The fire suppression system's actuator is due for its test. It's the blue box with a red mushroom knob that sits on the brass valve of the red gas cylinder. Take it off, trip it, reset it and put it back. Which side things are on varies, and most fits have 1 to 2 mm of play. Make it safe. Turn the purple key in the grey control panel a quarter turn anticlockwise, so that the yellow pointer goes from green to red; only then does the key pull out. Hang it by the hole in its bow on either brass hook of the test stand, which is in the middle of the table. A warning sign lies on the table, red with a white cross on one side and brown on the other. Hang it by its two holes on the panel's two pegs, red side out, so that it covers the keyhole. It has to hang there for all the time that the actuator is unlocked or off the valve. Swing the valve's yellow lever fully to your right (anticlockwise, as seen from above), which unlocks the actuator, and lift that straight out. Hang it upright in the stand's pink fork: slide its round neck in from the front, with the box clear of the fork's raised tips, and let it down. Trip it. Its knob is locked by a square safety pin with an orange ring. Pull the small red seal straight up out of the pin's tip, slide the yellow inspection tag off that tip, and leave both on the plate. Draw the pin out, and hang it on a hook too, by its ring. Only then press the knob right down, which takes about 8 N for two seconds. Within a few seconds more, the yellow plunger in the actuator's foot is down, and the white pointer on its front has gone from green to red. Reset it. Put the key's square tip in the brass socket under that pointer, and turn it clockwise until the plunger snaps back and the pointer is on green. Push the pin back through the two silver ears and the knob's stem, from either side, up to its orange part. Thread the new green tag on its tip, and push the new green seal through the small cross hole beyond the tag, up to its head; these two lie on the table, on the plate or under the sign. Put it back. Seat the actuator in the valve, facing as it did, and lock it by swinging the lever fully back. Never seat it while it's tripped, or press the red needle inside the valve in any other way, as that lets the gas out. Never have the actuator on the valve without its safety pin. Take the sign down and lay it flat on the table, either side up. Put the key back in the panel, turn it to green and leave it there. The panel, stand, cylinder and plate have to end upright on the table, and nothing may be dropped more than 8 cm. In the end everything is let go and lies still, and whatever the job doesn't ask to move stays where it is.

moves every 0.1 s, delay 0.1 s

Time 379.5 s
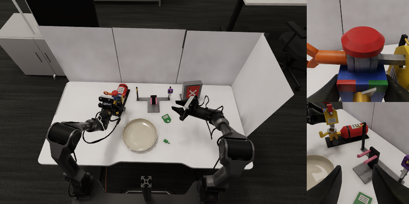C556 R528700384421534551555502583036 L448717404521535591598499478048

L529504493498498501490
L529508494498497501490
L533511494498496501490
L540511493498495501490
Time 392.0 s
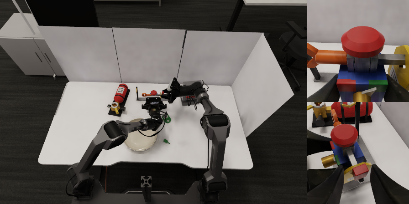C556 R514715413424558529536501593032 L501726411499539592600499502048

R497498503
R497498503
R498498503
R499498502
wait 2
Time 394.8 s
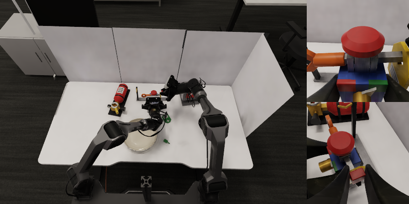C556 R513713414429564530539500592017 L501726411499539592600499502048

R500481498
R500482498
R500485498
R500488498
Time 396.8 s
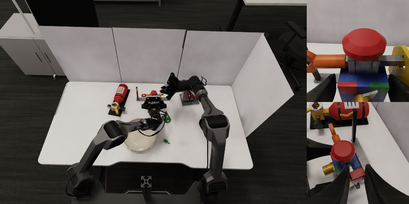C556 R512707414429564530537498593017 L501726412499539592600499502060

L501497489
L502493480
L502489472499501499500
L500484470499501497500
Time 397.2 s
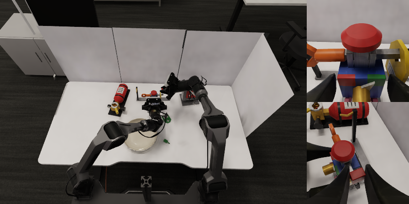C556 R512707414429564530537498593017 L502726409499539592600500501060

L494481475496505489500
L488480480493508483500
L480482490488512476492
L476483497485515472492
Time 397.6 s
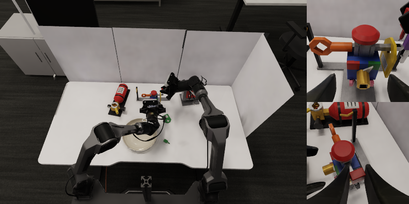C556 R512707414429564530537498593017 L500720400509544589599489496059

R502497490500501496500 L471485504482514470491
R504493480499502491500 L469486505480513470495
R501497464501503483500 L470487507478511471500
R496503453503504476500 L471487508476510472500
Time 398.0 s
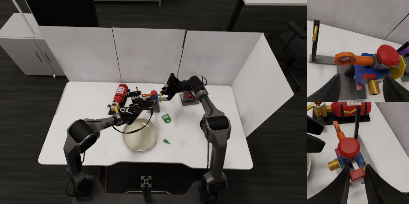C556 R513706410433568530538497593017 L489714404535553577589455490049

R486519453507502473500 L476489507477508477500
R478531458510501472500 L480488506478506481500
R473541465513498474500 L489489502486504489500
R471545469514495476500 L496494498493503495500
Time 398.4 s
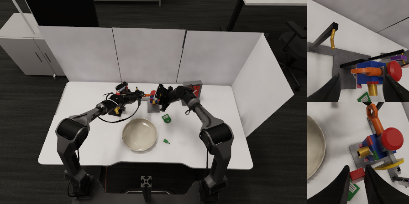C556 R507711393456583533533481592017 L481711408554559560575433499049

R470545472515492478500 L500498497497501498500
R468544473515490480500 L501498497
R467547474515487481500 L500498498
R466550473514486482500 L500498499
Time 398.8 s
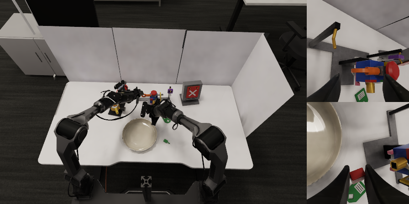C556 R497724383475587542516461591017 L480711408556560557573431502049

R469551475514485483500 L500498499
R472551478513485484500 L500497499
R480546485511488487500 L500497500
R487541491508491490500 L500497501
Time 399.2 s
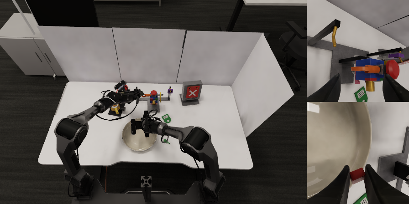C556 R487739375485584552493447584017 L481711407556561556573431502049

R493533495504494494500 L500498501
R496528496502496496500
R498520496500497498500
R499514495499497499500
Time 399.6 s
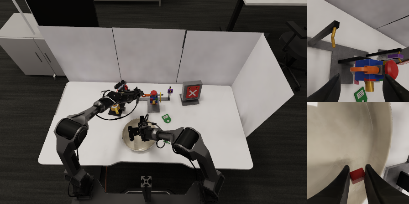C556 R485747375488582556485442580017 L481710407556561556572431502049

R500510495498497499500
R500509495
R500509495
R500509495
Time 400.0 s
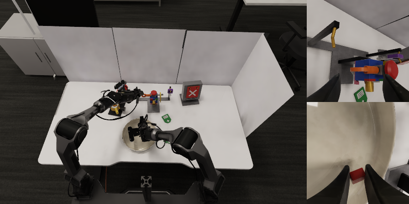C556 R484748375487582556484442580017 L481710407556561556572431502049

R501508496
R501506497
R501503498
hold
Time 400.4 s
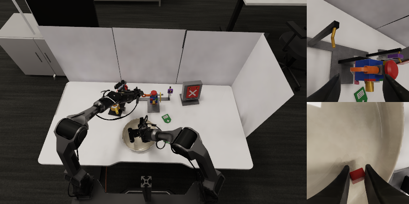C556 R485750374487582555482443580017 L481710407556561556573431501049

hold
hold
hold
R500500500500501500514
R500500501500501500514
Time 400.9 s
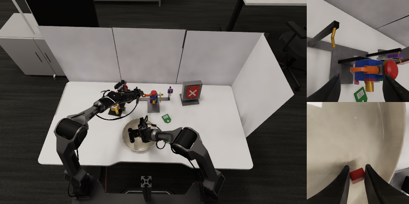C556 R485750373487583555482444581019 L481710407556560556573431501049

R500500501500501500509
hold
R501488498
R501478495501501501500
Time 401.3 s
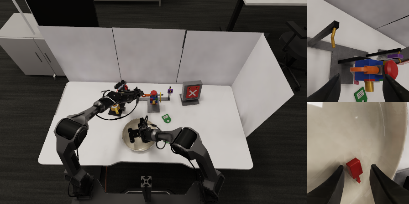C556 R485750373487583554483444581030 L481710407556560556573431501049

R507468500501508506500
R513462506501516510500
R520465516500526516495
R525469522499532520495
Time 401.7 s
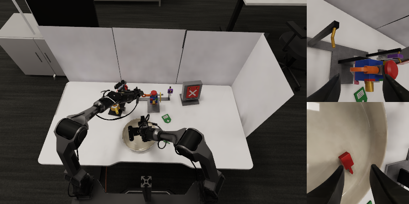C556 R485742373486582556493443582029 L481710407556560556573431502049

R529472526498536523493
R530473527499537524500
R529473527499537524495
R528473527500537525500
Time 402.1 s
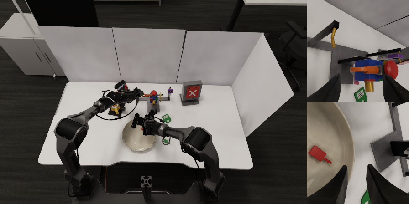C556 R493734380488579560537448577021 L481710407556560556573431502049

R528472527501536525500
R527470528501536526500
R526468529502536527500
R526468529503536527500
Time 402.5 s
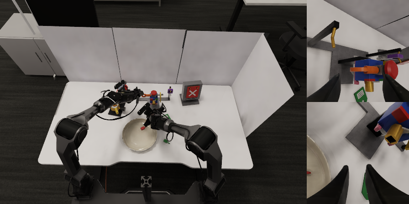C556 R501729388493577563576463554019 L481710407556560556573431502049

R526468529503535527500
R526469529503535527500
R523471527504530524500
R520474524504525522500
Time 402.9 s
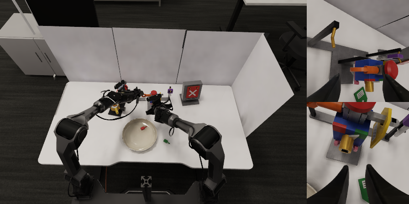C556 R508721396497574568597487519019 L481710407556560556573431502049

R513481516503516514500
R508485509503508507500
R504488504502503503500
R503490503502502501500
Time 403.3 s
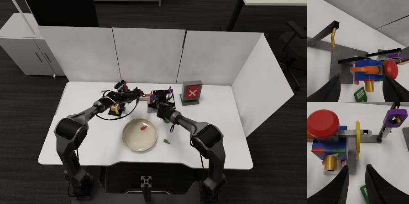C556 R512718401498572569600500502019 L481710407556560556573431502049

R503490503
R504490503
R503491503
R503493502
R502497501
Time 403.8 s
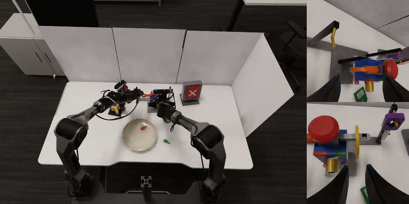C556 R512716401498571570600501501019 L481710407556560556573431502049

hold
hold
hold
R500504506501499500500
R499507512501498500500
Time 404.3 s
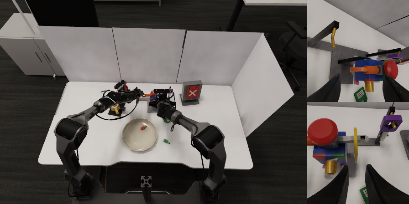C556 R512716401499571571600501501019 L481710407556560556573431502049

R498510516501497500500
R496513516501496500500
R495514512500496500500
R494513509500496500500
